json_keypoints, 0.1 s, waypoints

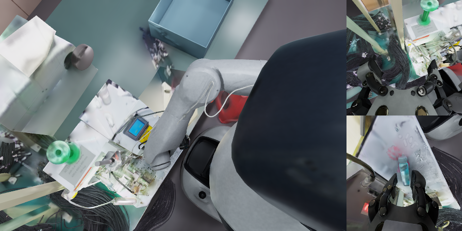R 269 95 15, 0 -8 -100, -75 66 -6, 36. L 357 450 373, 76 -30 -57, -38 -92 -1, 121. Camera 227 76 975, 9 -15 -98, -86 -51 0
{"right": {"points": [269.1, 105.0, 135.1, 290.1, 77.0, 17.0, 248.7, 113.9, 13.9]}, "left": {"points": [265.4, 486.6, 441.7, 329.9, 385.1, 371.8, 383.3, 515.1, 373.7]}}

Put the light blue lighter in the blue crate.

{"right": {"points": [268.9, 104.9, 132.9, 286.3, 79.9, 14.4, 251.3, 111.4, 12.0]}}
